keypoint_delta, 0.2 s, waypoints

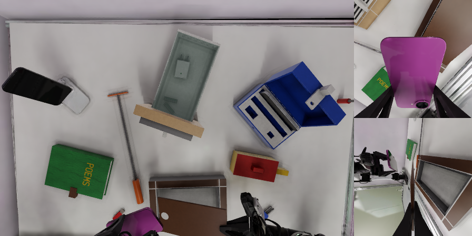R 115 466 -331, -94 34 -2, 33 93 15, 5. L -130 434 -318, 17 96 21, 51 10 -85, 71. Camera 599, -2 100 -8, 100 2 0

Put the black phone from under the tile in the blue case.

R498503501503507508500497507 L497485504506496523514496500
